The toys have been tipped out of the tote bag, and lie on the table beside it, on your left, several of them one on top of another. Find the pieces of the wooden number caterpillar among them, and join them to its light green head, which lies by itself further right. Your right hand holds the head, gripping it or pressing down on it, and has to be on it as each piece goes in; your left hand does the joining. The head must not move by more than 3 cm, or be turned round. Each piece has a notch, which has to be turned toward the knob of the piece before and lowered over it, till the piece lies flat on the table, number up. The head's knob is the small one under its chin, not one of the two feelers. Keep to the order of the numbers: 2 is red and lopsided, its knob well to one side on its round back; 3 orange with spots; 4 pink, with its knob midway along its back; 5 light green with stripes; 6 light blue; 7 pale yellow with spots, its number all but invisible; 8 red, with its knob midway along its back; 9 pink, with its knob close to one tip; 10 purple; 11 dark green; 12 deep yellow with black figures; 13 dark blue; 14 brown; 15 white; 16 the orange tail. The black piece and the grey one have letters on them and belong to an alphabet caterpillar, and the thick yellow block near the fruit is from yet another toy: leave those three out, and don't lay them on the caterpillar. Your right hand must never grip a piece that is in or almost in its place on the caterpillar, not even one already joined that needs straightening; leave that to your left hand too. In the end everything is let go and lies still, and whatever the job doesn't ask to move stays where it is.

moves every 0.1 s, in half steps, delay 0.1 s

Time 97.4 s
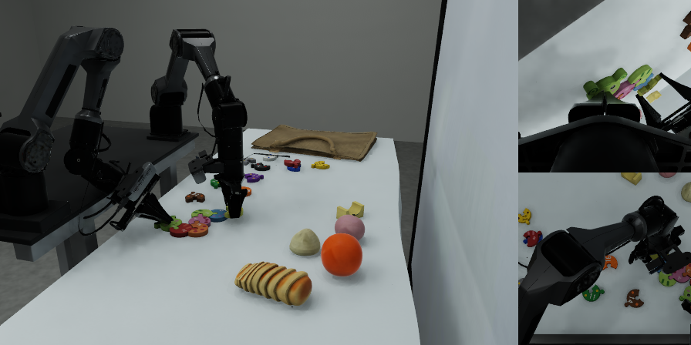C520 R450609473579562502542444572000 L483609488500600499522499403061

R494508500
R496508499 L503500497
R496508499 L505498495
R496508499 L505500495
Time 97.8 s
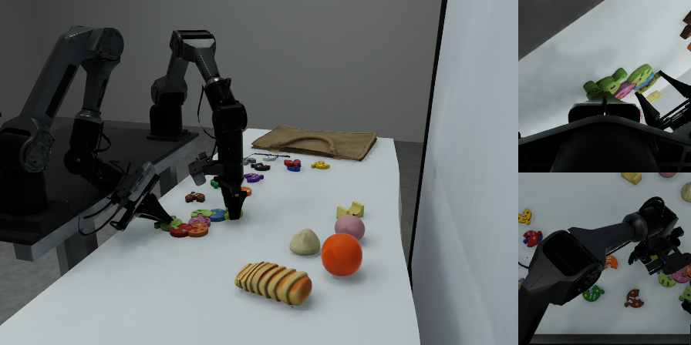C520 R450609473579562502542444572000 L483610488500600500522500403060

R496508499 L505500495
R496508499 L503498497
R496508501
R496508501 L503498497
R496508499 L501498498
R496508499
R496508499
R496508499
R496508499
R496508499
R496508501
R496508499
R496508499
R496508499 L500502500
R496508501 L500504500
R496508501 L500506500
R496508499 L500508500
R496508499 L500506500501500502514
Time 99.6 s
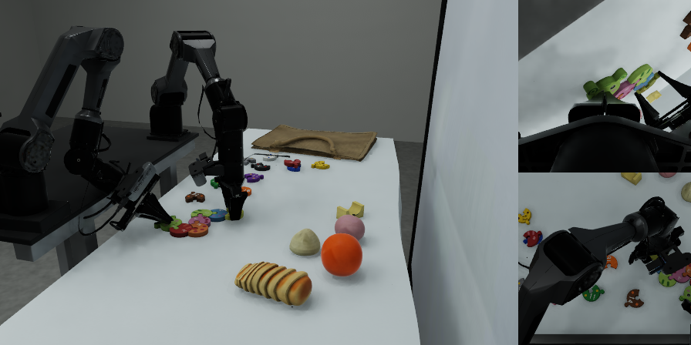C520 R450609473579562502542444572000 L484610488500600500522500403061

R496508499 L501506502501500502508
R496508499 L501504502500500500505
R496508499 L500504500
R496508499 L501504502
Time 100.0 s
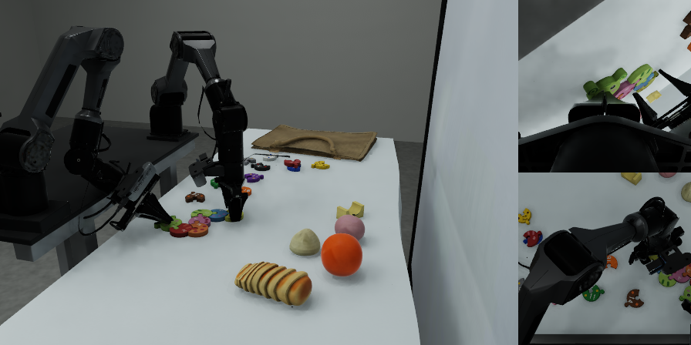C520 R450609473579562502542444572000 L484610488500600499522499403068

R496508499 L499504502
R496508499 L499504502
R496508501 L499486502
R496508501 L499470502
R496508499 L504456509500488500500
R496508499 L508446516502478499500
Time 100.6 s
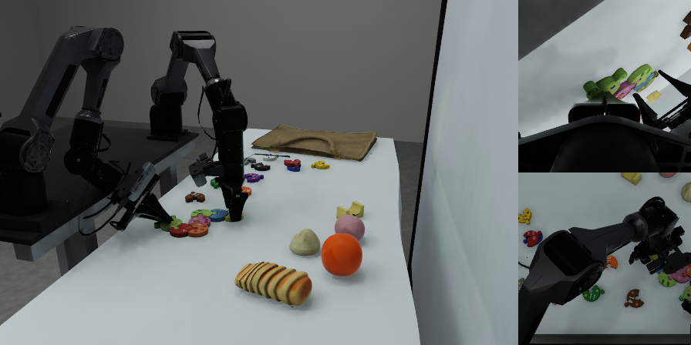C520 R450609473579562502542444572000 L484609487501600499523498403068

R496508499 L515450535502448501500
R496508499 L520458551504424501500
R496508499 L529476569504400501495
R496508499 L533486578502386501495
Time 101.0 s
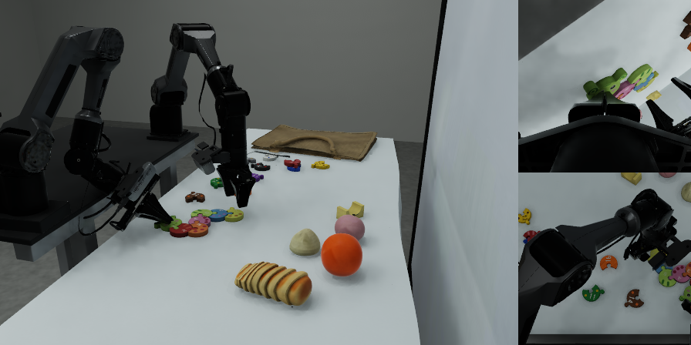C520 R450609473579562502542444572000 L487602493501600499556499417065

R496508499 L537494585502380499500
R496508499 L541494584502376499500
R496508501 L544494581501376498500
R496508501 L542492582501376498500
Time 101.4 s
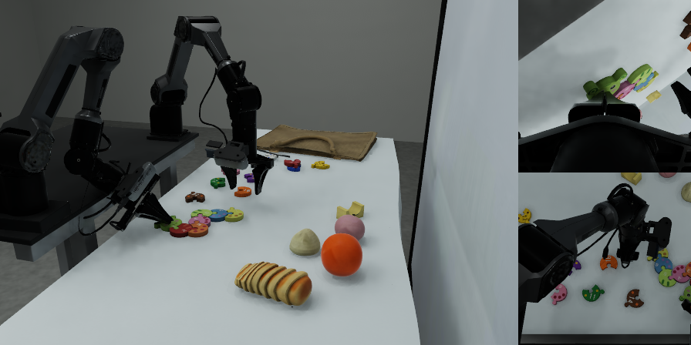C520 R450609473579562502542444572000 L493602507500600504596501472063

R496508499 L540492582500376500500
R496508499 L540492580500376500500
R494508500 L540494580500376500500
R496508499 L538494581501376502500
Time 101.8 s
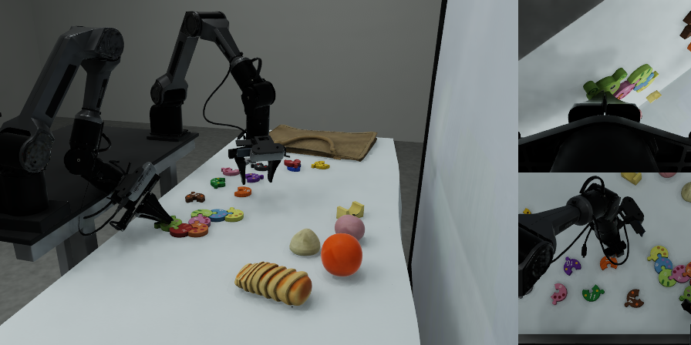C520 R450609473579562502542444572000 L500602522498600506592500540063

R496508499 L538494581499376502500
R496508499 L538494581499376502500
R496508499 L538494581499376502500
R496508501 L537492579499376504500
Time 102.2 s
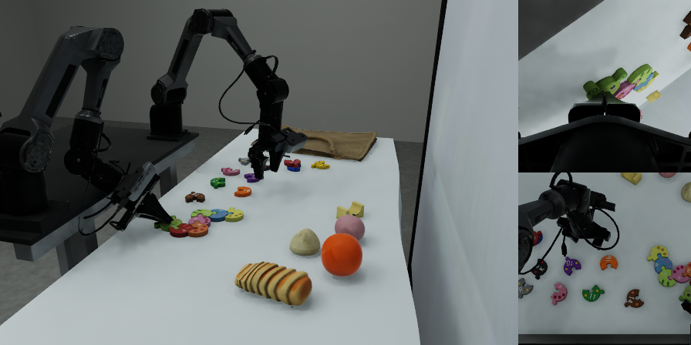C520 R450609473579562502542444572000 L506602536493600505544499590063

R496508501 L537492579497376505500
R496508499 L535492580497376503500
R496508499 L534494582497376503500
R496508499 L536494582497376503500
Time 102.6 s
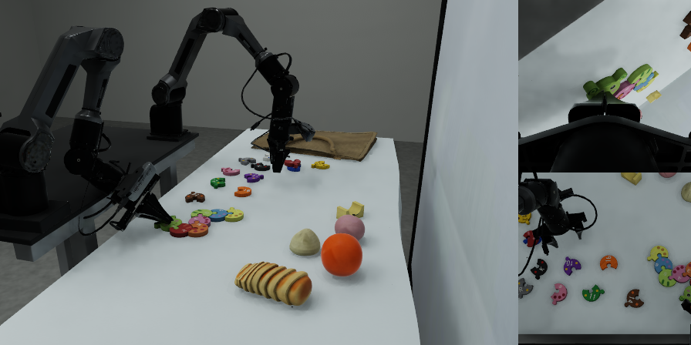C520 R450609473579562502542444572000 L513602550490599499476499597063

R496508499 L537494579495376503500
R496508499 L537492579494376502500
R496508499 L534492576494376502500
R496508499 L533492572494378502500
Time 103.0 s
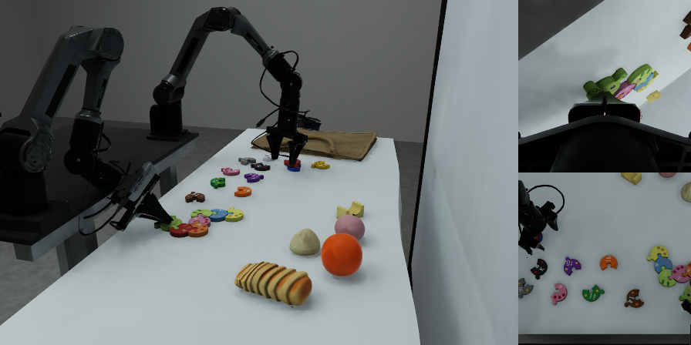C520 R450609473579562502542444572000 L519602564492599491419499559063

R496508499 L528490559494392500500
R496508499 L522490546494408500500
R496508501 L514490529496434499500
R496508501 L509490520498454499500
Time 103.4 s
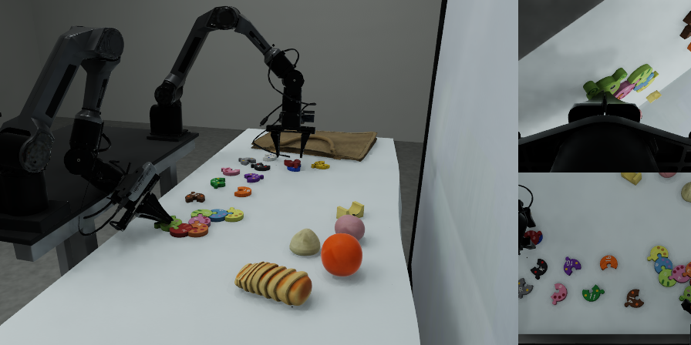C520 R450609473579562502542444572000 L523602573498599486400499505063

R496508499 L507502513498476501500
R496508499 L508510508500488500500
R496508499 L507514504
R496508499 L507514502
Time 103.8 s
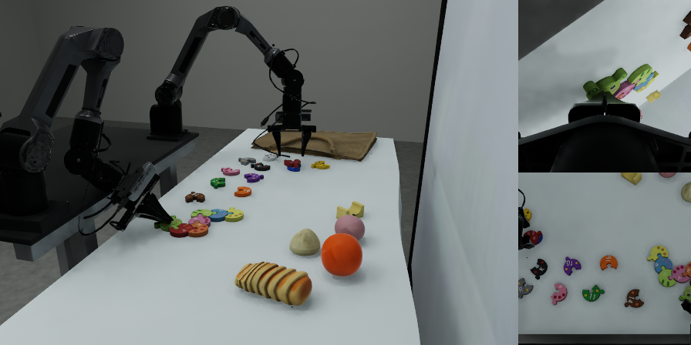C520 R450609473579562502542444572000 L523603574498599486400498498063

R494508500 L509506502
R494508500 L509500502
R496508501 L506498500
R496508501 L506498500
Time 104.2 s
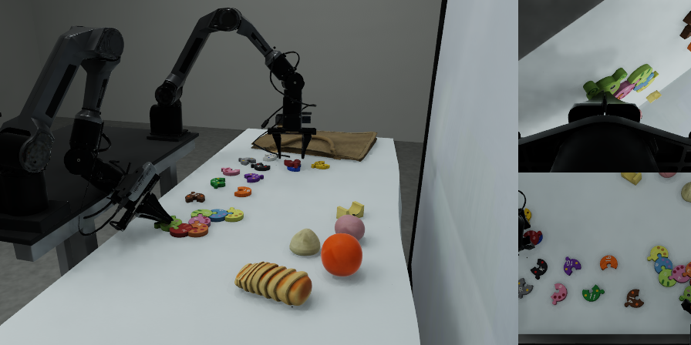C520 R450609473579562502542444572000 L523604574499599487400498498063

R496508499 L506498500
R496508499 L504498501
R494508500
R496508499
R496508499
R496508499
R496508499
R496508499
R496508499
R496508501 L502508499
R496508501 L502514501
R494508500 L502522501
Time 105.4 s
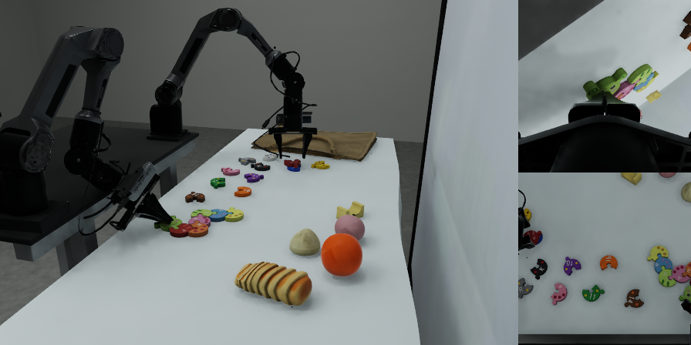C520 R450609473579562502542444572000 L524605574499599487400499497063

R494508500 L500524500
R494508500 L500520500
R496508499 L500514500
R496508499 L498508501500502500460
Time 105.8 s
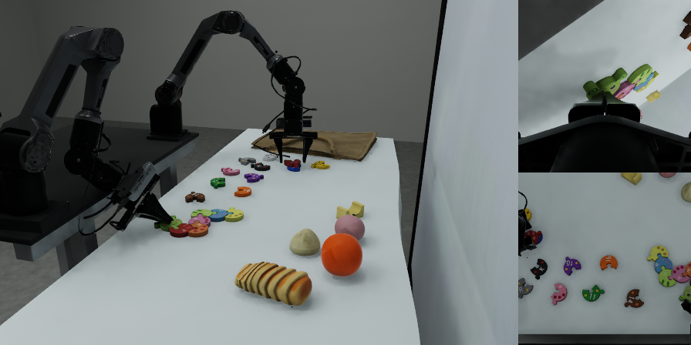C520 R450609473579562502542444572000 L525608574500599486400499496063

R496508499 L498506501500504500460
R496508499 L498504501500504500460
R496508501 L496504499500504500460
R496508499 L496504501500502500460
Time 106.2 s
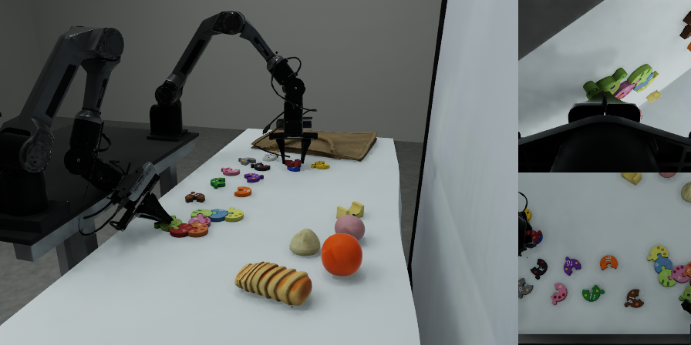C520 R450609473579562502542444572000 L525608574500599486400499497051

R494508500 L494486502
R496508499 L494468500
R496508499 L489466490501514502490
R496508499 L483470484501526502490
